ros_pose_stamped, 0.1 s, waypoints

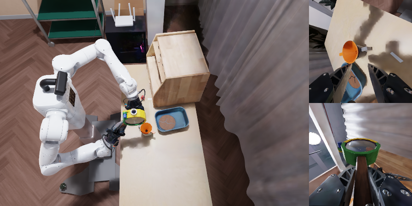R 327 -101 251, 66 42 62, 68 1 -73, 24. L 441 -8 123, 26 -55 -79, -56 58 -59, 39. Camera 472 -586 1431, 5 46 -89, 100 -9 1
right_pose: {position: {x: 0.3270, y: -0.1009, z: 0.2511}, orientation: {x: -0.415, y: 0.136, z: -0.569, w: 0.697}}
right_gripper: {position: 0.0239}
left_pose: {position: {x: 0.4405, y: -0.0076, z: 0.1227}, orientation: {x: -0.325, y: 0.889, z: -0.322, w: 0.031}}
left_gripper: {position: 0.0390}

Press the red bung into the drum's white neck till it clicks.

right_pose: {position: {x: 0.3265, y: -0.1007, z: 0.2508}, orientation: {x: -0.415, y: 0.139, z: -0.567, w: 0.698}}
right_gripper: {position: 0.0000}
left_pose: {position: {x: 0.4354, y: 0.0271, z: 0.1244}, orientation: {x: -0.447, y: 0.816, z: -0.366, w: -0.011}}
left_gripper: {position: 0.0401}
